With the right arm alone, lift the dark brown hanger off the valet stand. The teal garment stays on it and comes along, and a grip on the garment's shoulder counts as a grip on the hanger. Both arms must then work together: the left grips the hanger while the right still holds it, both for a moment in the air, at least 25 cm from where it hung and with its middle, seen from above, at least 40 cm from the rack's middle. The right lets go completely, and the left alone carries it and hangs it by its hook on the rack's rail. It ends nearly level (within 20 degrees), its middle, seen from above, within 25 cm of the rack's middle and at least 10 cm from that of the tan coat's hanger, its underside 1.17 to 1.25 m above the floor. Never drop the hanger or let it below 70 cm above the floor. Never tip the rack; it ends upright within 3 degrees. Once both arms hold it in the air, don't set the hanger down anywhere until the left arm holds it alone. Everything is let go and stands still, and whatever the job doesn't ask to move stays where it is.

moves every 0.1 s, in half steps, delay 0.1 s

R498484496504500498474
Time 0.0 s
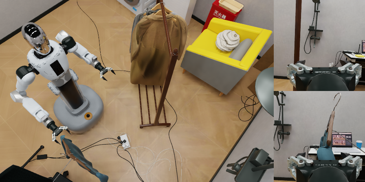C563 R367899350576500435435497424101e241913457 L447906494572504431432489428101e321887598

R495470493508502497474
R492444488510502495481
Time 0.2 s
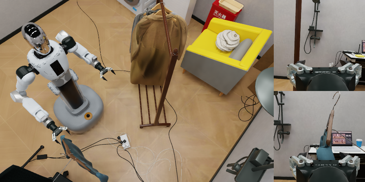C563 R366899349576501435435500424088e242913456 L447906494572504431432489428101e321887598

R492434485512502495495
R494428479512502495500
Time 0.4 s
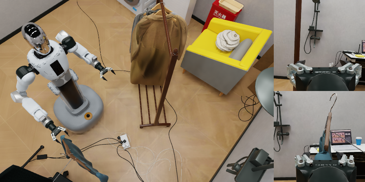C563 R365894348575504435434505425076e243914455 L447906494572504431432489428101e321887598

R500430479511502494500
R508436470511502494500
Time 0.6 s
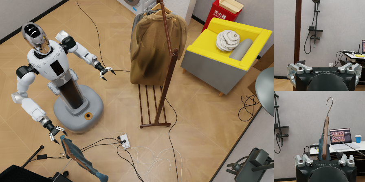C563 R365890347575506434434509425076e244914453 L447906494572504431432489428101e321887598

R516440464512502495500e528498426
R524446455512502495500e523488411
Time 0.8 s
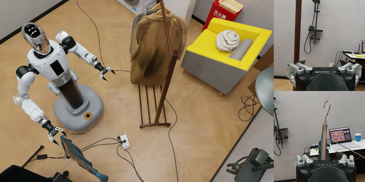C563 R366884344575507434434513426076e248916449 L447906494572504431432489428101e321887598

R532458451510502498500
R541474451507502498500
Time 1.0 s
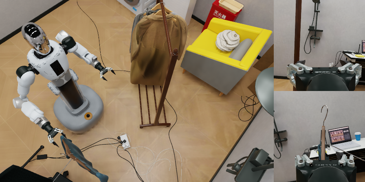C563 R369877338574510434433519428076e252915438 L447906494572504431432489428101e321887598

R542480455e519478427
R537492461e497466431
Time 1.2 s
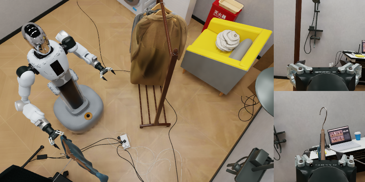C563 R371875334574510433433521429076e256915433 L447906494572504431432489428101e321887598

R529496467
R524500476
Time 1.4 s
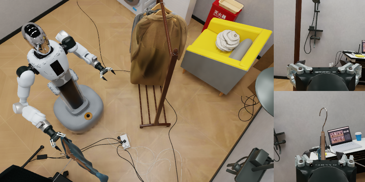C563 R376873330574510433433521429076e256911425 L447906494572504431432489428101e321887598

R520498480e490470460
R515500483e476462458
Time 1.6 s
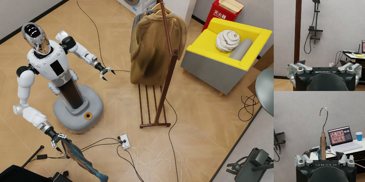C563 R378873328574510434433521429076e258910422 L447906494572504431432489428101e321887598

R512502486
R512502489
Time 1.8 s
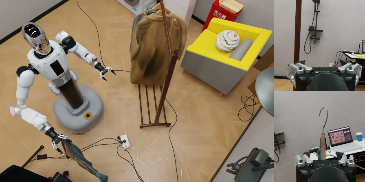C563 R379873326574510433433521429076e255906418 L447906494572504431432489428101e321887598

R512498489e490474472
R511500488e484466467
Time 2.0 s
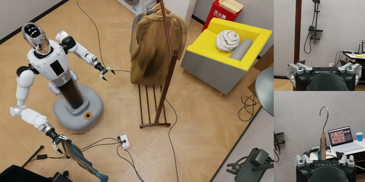C563 R381873325574510434433522429076e255905416 L447906494572504431432489428101e321887598

R511502488
R507502492
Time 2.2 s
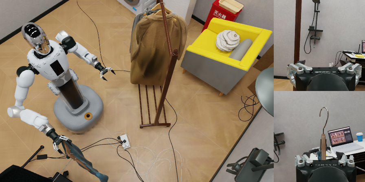C563 R382873324574510434433521429076e253902413 L447906494572504431432489428101e321887598

R503500497e495492493
hold
